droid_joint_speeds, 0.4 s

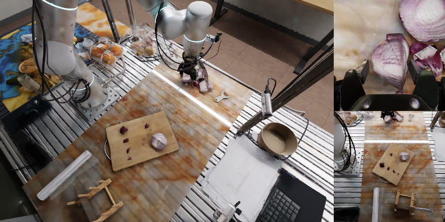R joints 65 -33 0 114 1 57 -33, 334 467 19, 0 0 -100, 99 13 0, 69. Camera 658 -83 790, -31 34 -89, 75 67 0

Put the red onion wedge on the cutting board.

[0.00, -0.03, 0.00, 0.00, 0.00, 0.02, -0.01, 0.28]
